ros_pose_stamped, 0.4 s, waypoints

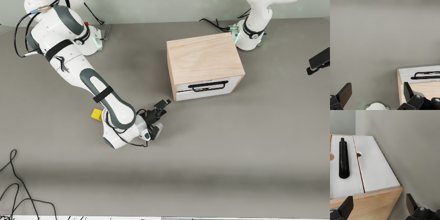R 476 15 95, -61 69 -39, 27 -29 -92, 88. L 524 478 486, -8 2 -100, 5 -100 -3, 89. Camera 797 34 930, -34 -4 -94, 0 100 -4
right_pose: {position: {x: 0.4762, y: 0.0153, z: 0.0950}, orientation: {x: -0.778, y: -0.299, z: 0.192, w: 0.518}}
right_gripper: {position: 0.0883}
left_pose: {position: {x: 0.5245, y: 0.4783, z: 0.4857}, orientation: {x: -0.999, y: -0.026, z: 0.038, w: 0.012}}
left_gripper: {position: 0.0885}

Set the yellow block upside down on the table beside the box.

right_pose: {position: {x: 0.4936, y: -0.1561, z: 0.1184}, orientation: {x: -0.821, y: -0.402, z: 0.253, w: 0.318}}
right_gripper: {position: 0.0890}
left_pose: {position: {x: 0.5245, y: 0.4782, z: 0.4857}, orientation: {x: -0.999, y: -0.026, z: 0.038, w: 0.012}}
